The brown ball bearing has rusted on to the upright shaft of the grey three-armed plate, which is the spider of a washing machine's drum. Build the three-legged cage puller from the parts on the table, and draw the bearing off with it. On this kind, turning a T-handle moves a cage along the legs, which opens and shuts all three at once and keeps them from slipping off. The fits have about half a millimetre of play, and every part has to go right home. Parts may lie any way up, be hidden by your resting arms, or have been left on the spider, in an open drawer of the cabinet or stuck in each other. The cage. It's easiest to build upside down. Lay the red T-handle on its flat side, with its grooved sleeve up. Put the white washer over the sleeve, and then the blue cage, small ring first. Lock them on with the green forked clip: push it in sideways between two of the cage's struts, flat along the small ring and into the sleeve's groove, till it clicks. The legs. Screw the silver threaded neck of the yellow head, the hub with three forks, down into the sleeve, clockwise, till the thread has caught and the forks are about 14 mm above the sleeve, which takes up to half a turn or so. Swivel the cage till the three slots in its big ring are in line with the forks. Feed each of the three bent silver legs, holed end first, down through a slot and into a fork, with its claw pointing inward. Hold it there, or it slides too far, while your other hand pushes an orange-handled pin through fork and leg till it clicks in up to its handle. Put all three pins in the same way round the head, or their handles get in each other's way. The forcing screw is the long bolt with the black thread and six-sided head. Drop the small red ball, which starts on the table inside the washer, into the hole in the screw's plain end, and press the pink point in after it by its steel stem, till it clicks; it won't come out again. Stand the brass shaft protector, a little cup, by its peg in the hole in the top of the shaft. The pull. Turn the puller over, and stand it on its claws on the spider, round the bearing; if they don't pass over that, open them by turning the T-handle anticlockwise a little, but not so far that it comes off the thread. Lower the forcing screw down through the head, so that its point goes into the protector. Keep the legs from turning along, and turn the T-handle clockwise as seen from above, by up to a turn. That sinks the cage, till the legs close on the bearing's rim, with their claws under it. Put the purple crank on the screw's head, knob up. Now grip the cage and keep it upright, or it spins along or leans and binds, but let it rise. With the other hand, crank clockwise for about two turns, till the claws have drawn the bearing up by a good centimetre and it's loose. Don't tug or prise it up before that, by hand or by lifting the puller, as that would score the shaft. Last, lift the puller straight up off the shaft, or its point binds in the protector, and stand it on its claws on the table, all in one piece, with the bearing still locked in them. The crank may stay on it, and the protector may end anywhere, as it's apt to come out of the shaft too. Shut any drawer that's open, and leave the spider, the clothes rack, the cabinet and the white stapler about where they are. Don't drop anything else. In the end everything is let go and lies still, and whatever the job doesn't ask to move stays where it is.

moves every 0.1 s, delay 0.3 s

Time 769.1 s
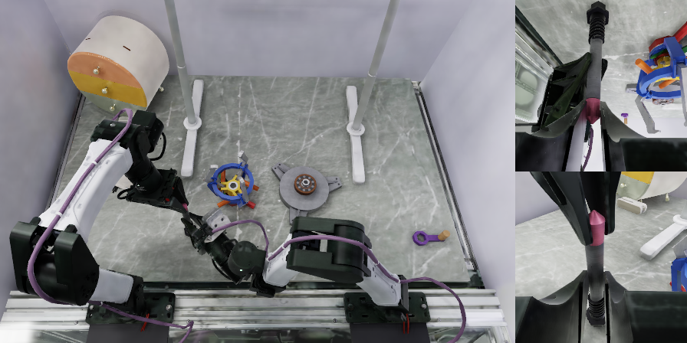C559 R465710343429487569570499571016 L465699342521598493523502597015

L491512497498500506490
L491512497498500506490
L491512497498500506490
L495506498499500503490
L499501499500500500490
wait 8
L499500500500500500515
L500499501501500500515
L500499501501500500514
L501498500
L503490500
L505482499
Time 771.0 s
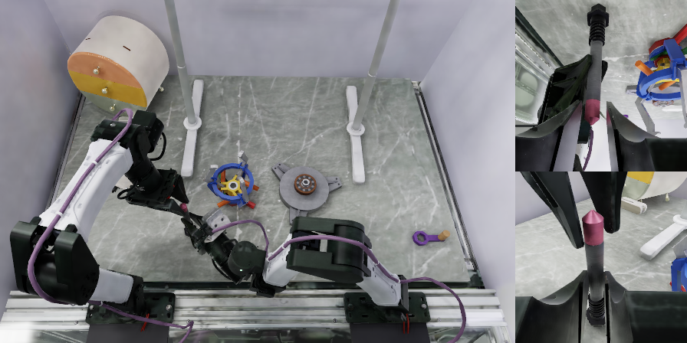C559 R465710343429487569570499571016 L464699343520598493523502597028

L509469499
L511457500
R513494499499497494490 L510465499
R526488499498494488490 L506479497
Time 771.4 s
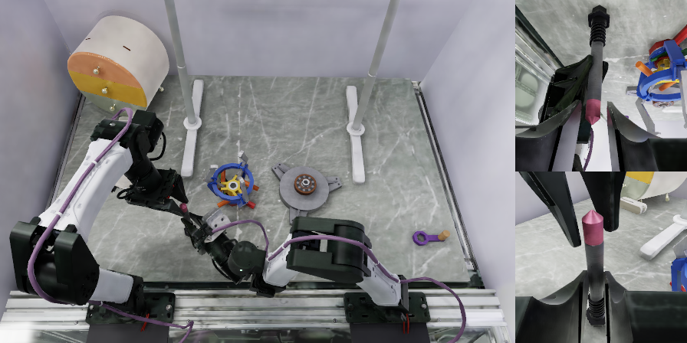C559 R465710343429487569570499571016 L464698342519598493523502597029

R540486498497490481490 L503491495498498499500
R547486500497489479490 L504494497
R531487501498491486490 L504494500
R528487498499490488490 L505493501
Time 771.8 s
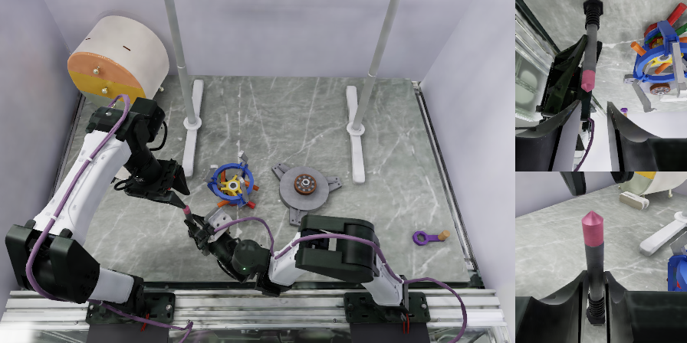C559 R469710342426494567567496574016 L466690343519598495523500597029

R528485495499487488490 L504494502
R539485495499485484490 L503495502
R545486497499485482490 L502497501
R543485496500484483490 L501498500
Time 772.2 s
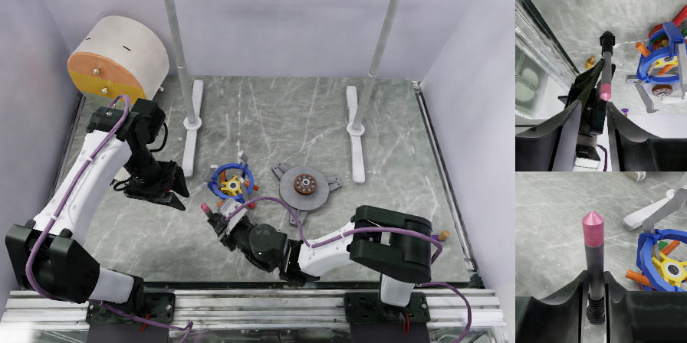C559 R482711343422514561560486579016 L466689342519598494522502597029

R541488493500483483490 L501498500
R525487493501486490490
R524487494502485490490
R525487495502484489490
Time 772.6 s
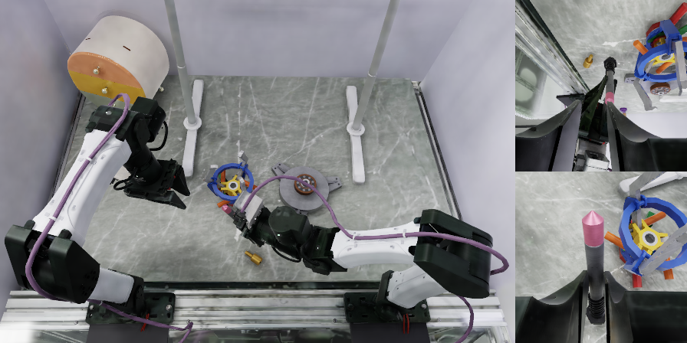C559 R498712343422537551547479586016 L466689342519598494522501598029

R517481499503487495490
R519475502504487495490
R519475502504485494490
R510471505506487498490
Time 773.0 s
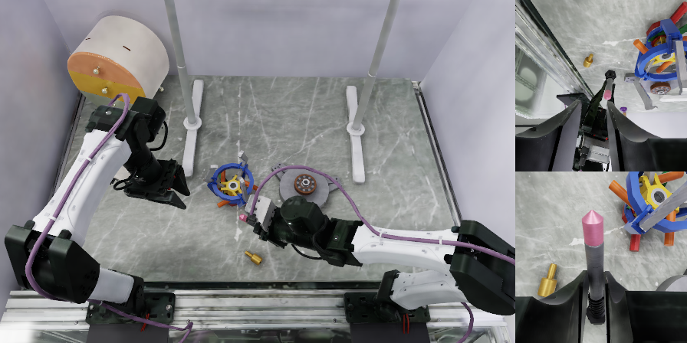C559 R511716340427556540532477592016 L466689342520598494522501598029

R514472505506486497490
R516475504505484495490
R510474506506486498490
R514476508506485497490
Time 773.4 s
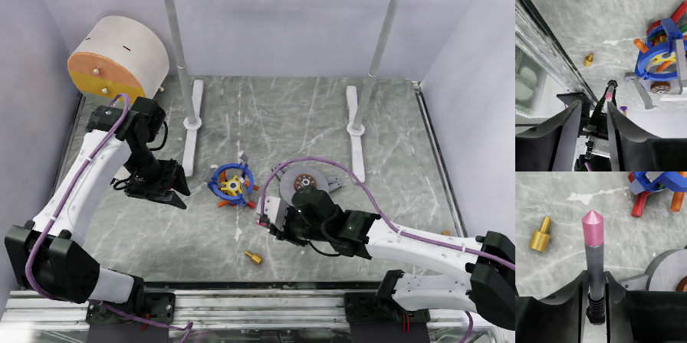C559 R522718338434569530521478595016 L467688342520598494522501598029

R517480506506483495490
R510479508507486498490
R514482509507485496490
R517485508506484495490
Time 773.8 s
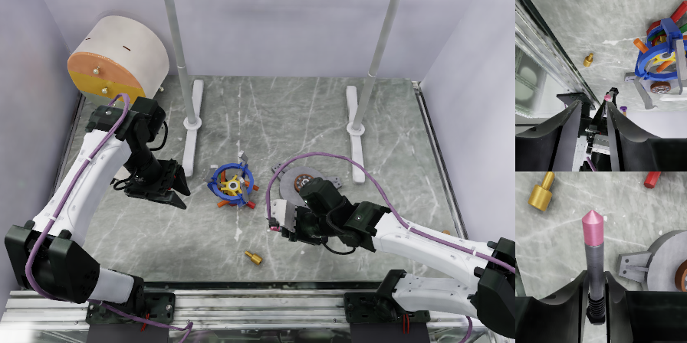C559 R532719337443579520508481598016 L467688342520598494522501598029

R511483511506486498490
R515487511506485496490
R518492510505484493490
R512492511506486496490
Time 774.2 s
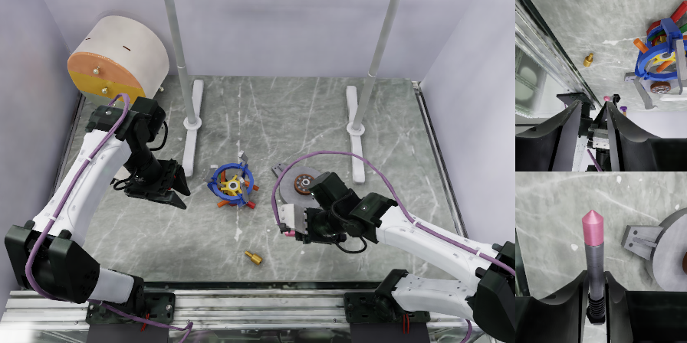C559 R542720336453588512496484599016 L467688342520598494522501598029

R517495512505486494490
R521497513506485492490
R517496516507487494490
R521500516507486491490
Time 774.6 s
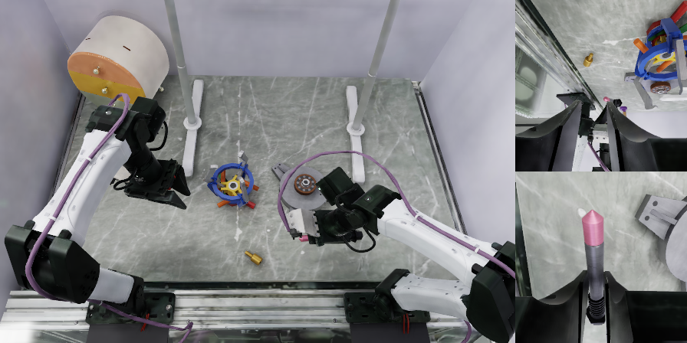C559 R551722334464593504484490598016 L467688342520598494522501598029

R524503517507485490490
R520503517507487492490
R520508516507488492490
R517512514506489493490
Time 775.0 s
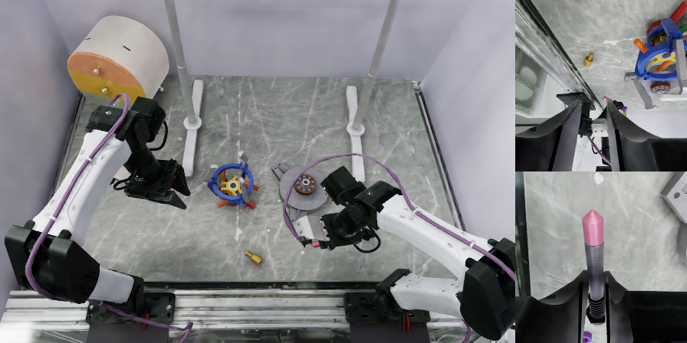C559 R560724334475597498473496596016 L467688342520598494522501598029

R516516512506490493490
R514515513506492495490
R509511516508493497490
R503506519509495500490
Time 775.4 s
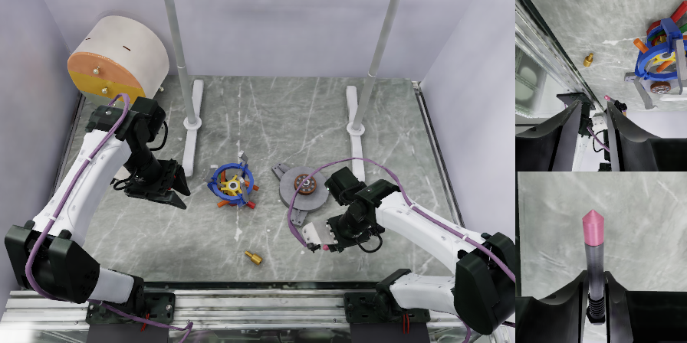C559 R567728334487599494464501593016 L467688342520598494522501598029

R498506520509496501490
R495507520509497503490
R494508519509497503490
R494508518509498504490
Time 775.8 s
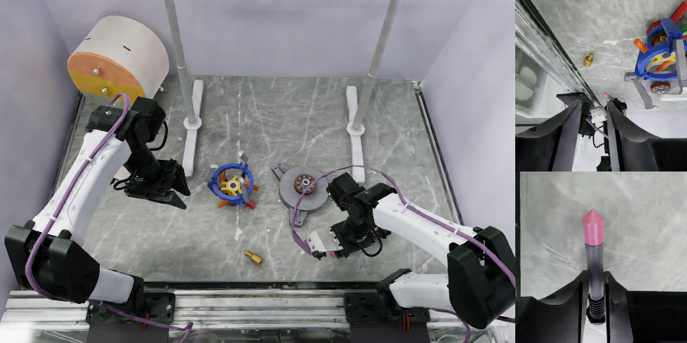C559 R572732333494600492460505591016 L467688342520598494522501598029

R493508518509498504490
R493507518509498504490
R493504519509498504490
R492503518508498505490
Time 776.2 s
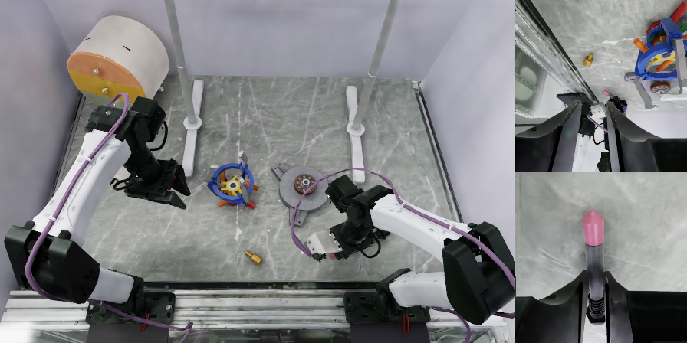C559 R573735333495600492459506591016 L467688342520598494522501598029

R491502517508498505526
R491502517507498505526
R491501517507498505524
R492500516507499505500
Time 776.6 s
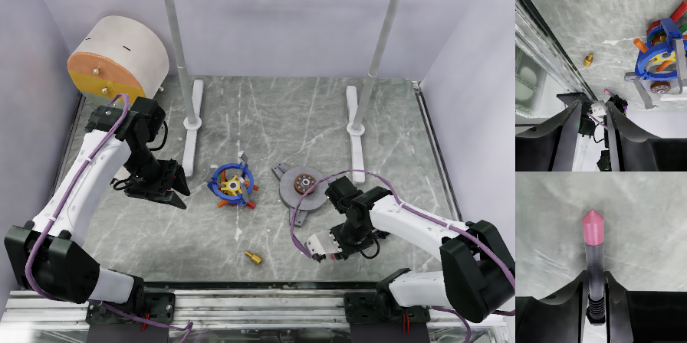C559 R573736334497600493459505591016 L467688342520598494522501598029

R492499514507499505500
R493499511506499504500
R495499507504499503500
R496499504502500502500
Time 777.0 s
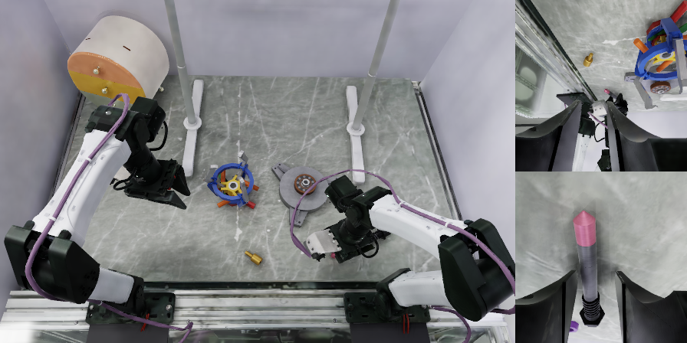C559 R572736335495600495458502591041 L467688342520598494522501598029

R498499502
hold
hold
hold
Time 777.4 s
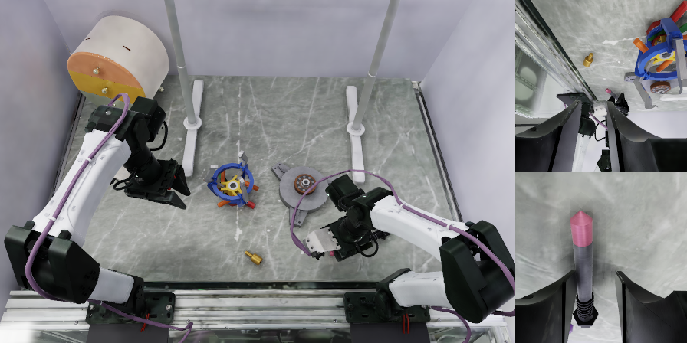C559 R572736337493600498457499590041 L467688342520598494522501598029

hold
R499493500
R499486500
R499475501
R499466501
R487470496500506506507
R476480489498511511507
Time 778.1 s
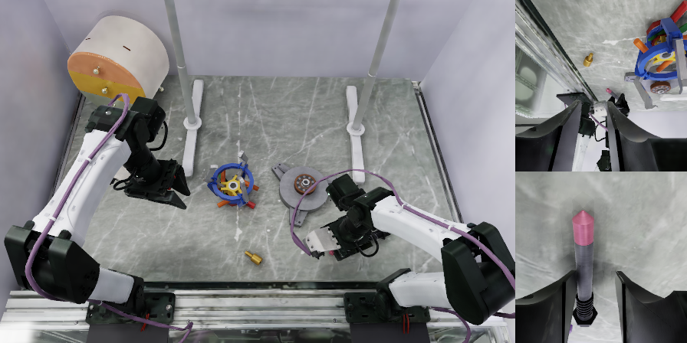C559 R571734338492600500457497590041 L467688342520598494522501598029

R467489483496516516505
R460492483496519518500
R456493485497521520500
R454493487498522522500
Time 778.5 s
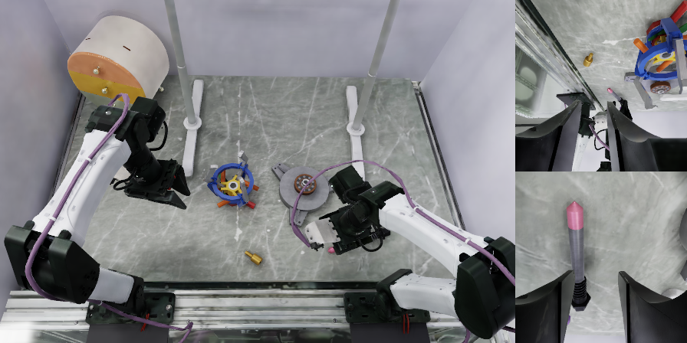C559 R566727338483598503464490593047 L467688342520598494522501598029

R453495488498523522500
R453496489497524523500
R452495491498524523500
R451494492498524524500
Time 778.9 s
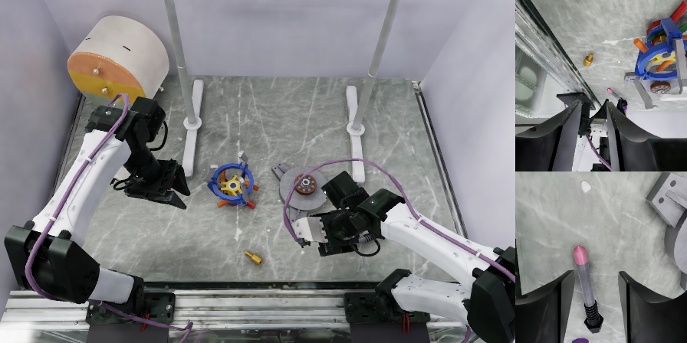C559 R555725334467594507479486597047 L467688342520598494522501598029

R450492494499524524500
R450490497500525525500
R451489500501526525500
R451488502502527525500
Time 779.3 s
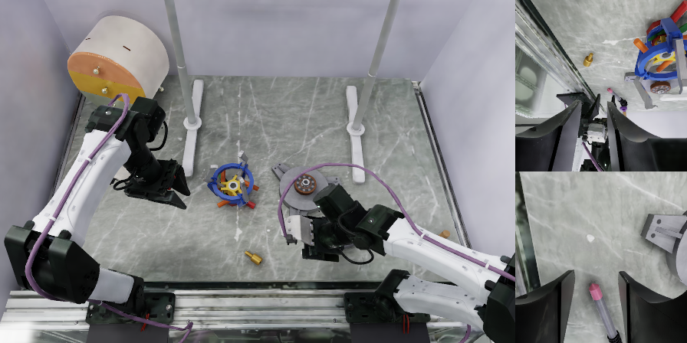C559 R541724329449585513502486599047 L467688342520598494522501598029

R450485503502528525500
R450484505503528526500
R462485508502523521500
R466486510502522520500
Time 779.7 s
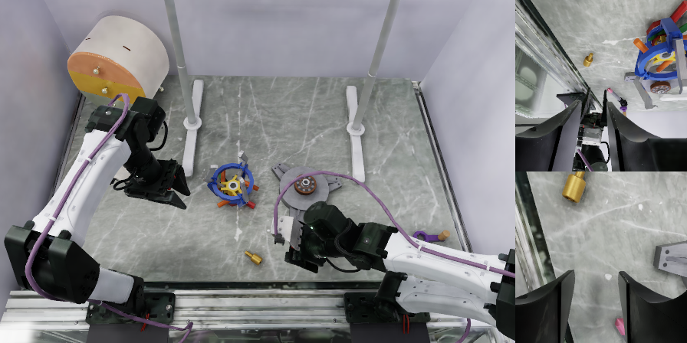C559 R530724325438575521520489597047 L467688342520598494522501598029

R470485510503521519500
R470486508503519518500
R474488505503516515500
R481492508503514513500
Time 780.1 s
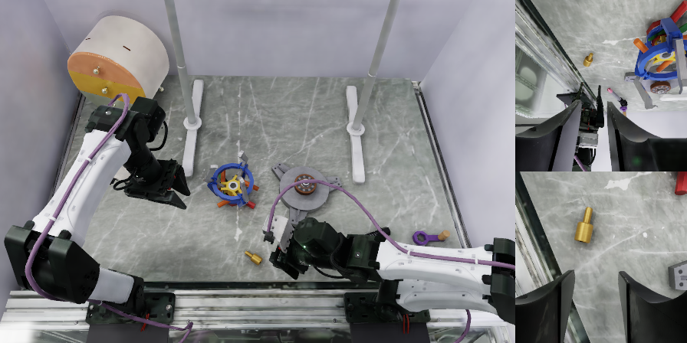C559 R520722324431565532537493593047 L467688342520598494522501598029

R485495509503512511500
R489499507502509510500
R490500506502508508500
R489500505502507508500
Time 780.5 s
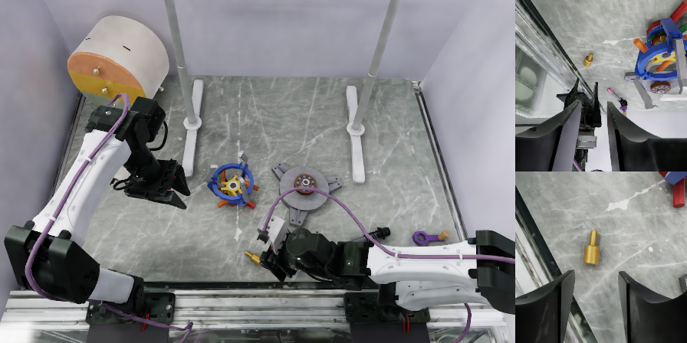C559 R514722324429558540547496588047 L467688342520598494522501598029

R489499504503506508500
R490499504503506507500
R492496504503505507500
R492493504502505506500
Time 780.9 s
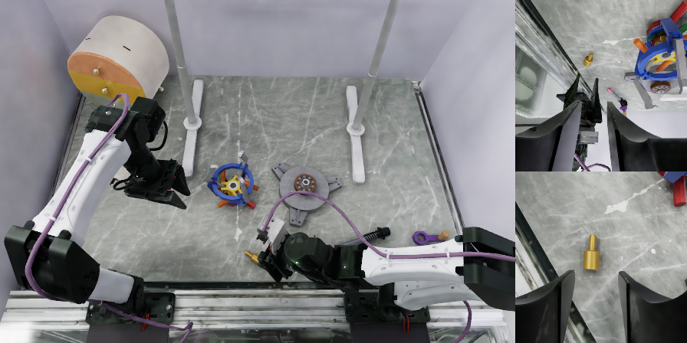C559 R513724324429556543550498586047 L467688342520598494522501598029

R494492504502505506500
R495493504502504505500
R495493504502504504500
R496494503502504504500
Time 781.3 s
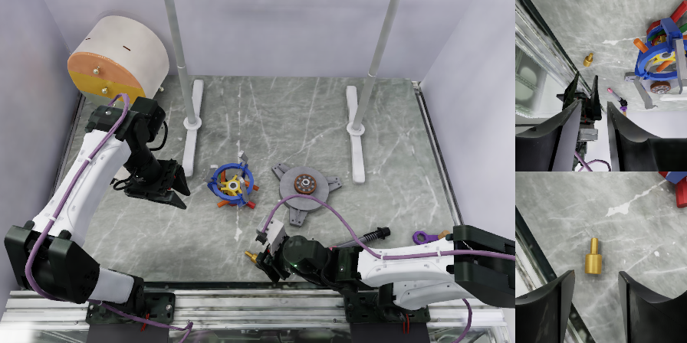C559 R512725324429554544552498586047 L467688342520598494522501598029

R497495503502503503500
R498497502501502503500
R499499502
hold
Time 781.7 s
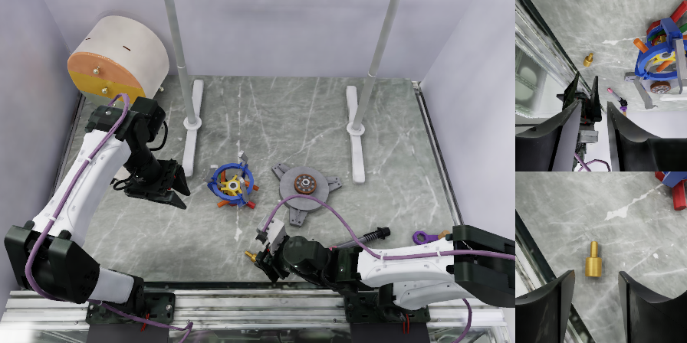C559 R511724325428552546553499585047 L467688342520598494522501598029

hold
hold
hold
R497509500
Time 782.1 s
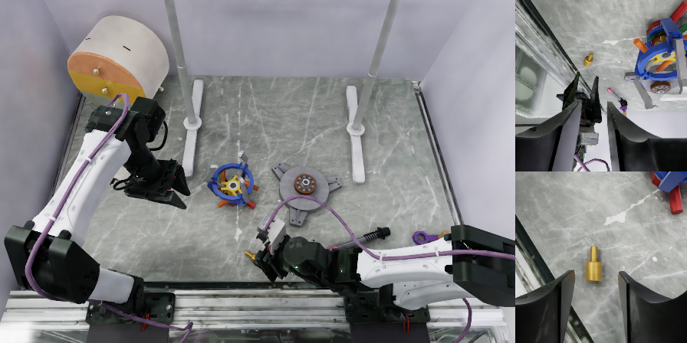C559 R510723325428550548555499584047 L467688342520598494522501598029

R494515500
R493517500
R494514500
R493507500
R493504500501500503500
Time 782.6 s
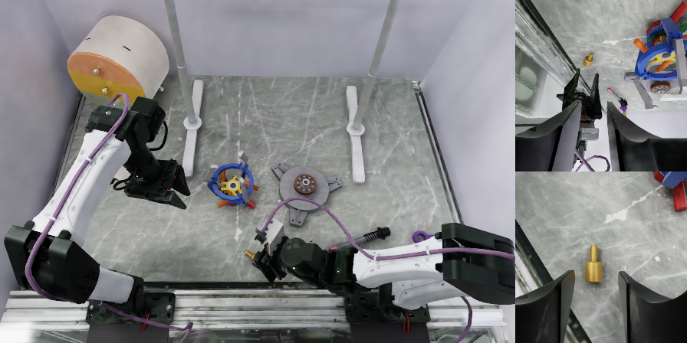C559 R510727325429552547555499584047 L467688342520598494522501598029

R494505500
R494503500
R496504500
R497505500
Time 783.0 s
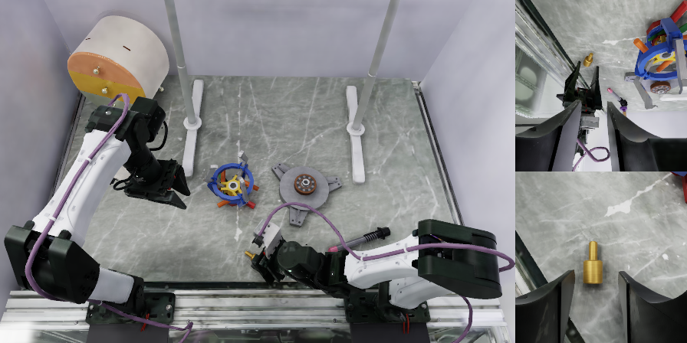C559 R509732325429553547555498584047 L467688342520598494522501598029

R497505500
R497502499
R497499499
R498498499500500501484
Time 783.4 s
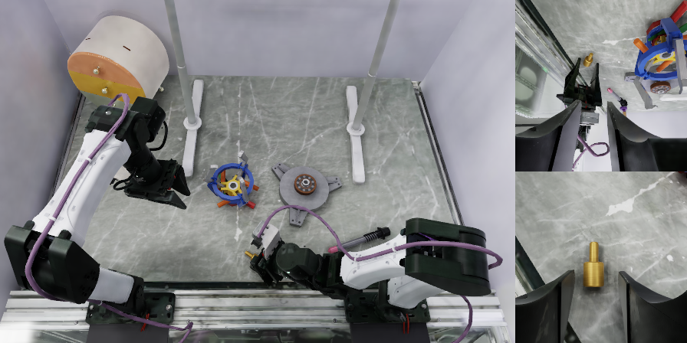C559 R509734325429552548555498584047 L467688342520598494522501598029

R499499500500500501484
R499499500500500501488
hold
hold
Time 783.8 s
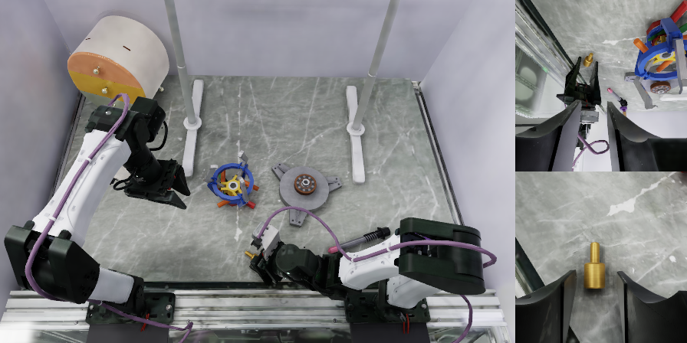C559 R508735325429551548555499584038 L467688342520598494522501598029

hold
hold
hold
R500501499500500500468
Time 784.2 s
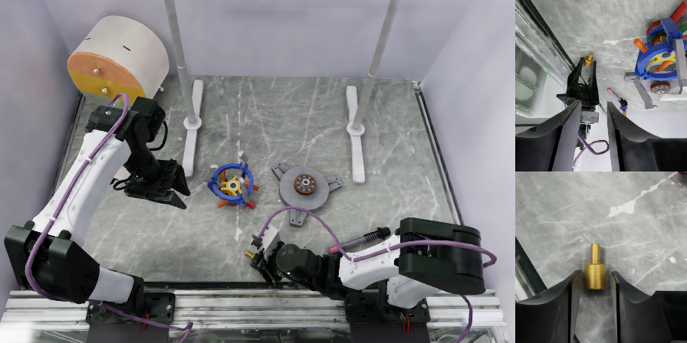C559 R508734325428551548555499584032 L467688342520598494522501598029

R500500499500500500468
R500500500500500500479
R500500500500500500479
R500500500500500500479
hold
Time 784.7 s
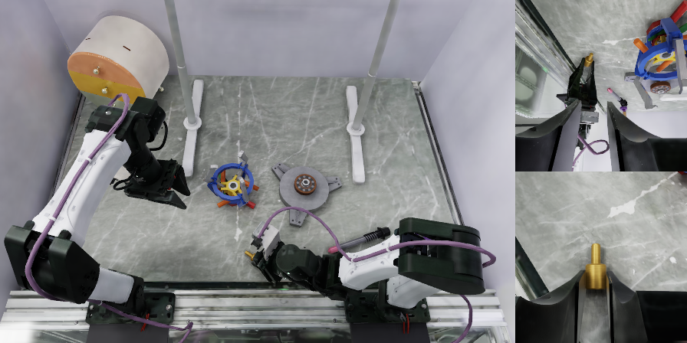C559 R508734325428550548555499583022 L467688342520598494522501598029

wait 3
R501495500
R501489500
R501475500
R500461500
R502464506502495494490
R504473513503491487490
R512490516504486479490
